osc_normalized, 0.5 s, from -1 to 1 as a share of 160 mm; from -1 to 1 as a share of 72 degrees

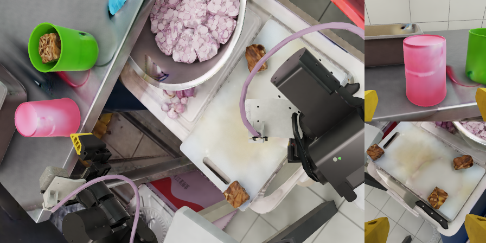R 261 -53 250, 20 60 -77, 94 -34 -2, 72. L 351 413 287, 89 46 -2, 46 -89 0, 93. Camera 212 -288 960, 14 52 -85, -31 -79 -53

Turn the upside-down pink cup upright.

[0.000, 0.000, 0.000, 0.000, 0.000, 0.000, -0.54, 0.301, 0.169, -0.123, 0.003, -0.008, 0.000, -1.00]
